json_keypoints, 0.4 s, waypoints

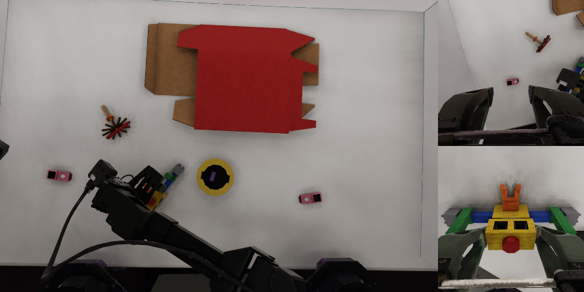R 222 149 66, -14 -19 -97, 78 -62 1, 59. L 340 390 291, 13 -4 -99, -26 -96 1, 53. Camera 298 -4 854, 7 -1 -100, -1 -100 1
{"right": {"points": [238.5, 171.4, 182.8, 190.7, 173.8, 65.9, 252.4, 124.7, 66.3]}, "left": {"points": [324.8, 395.1, 409.9, 330.4, 354.9, 291.3, 349.5, 424.8, 290.6]}}

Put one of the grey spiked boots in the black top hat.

{"right": {"points": [235.9, 167.5, 249.5, 207.8, 163.4, 131.3, 237.4, 138.8, 131.4]}, "left": {"points": [324.7, 395.1, 409.8, 330.3, 355.1, 291.1, 349.3, 424.8, 290.5]}}
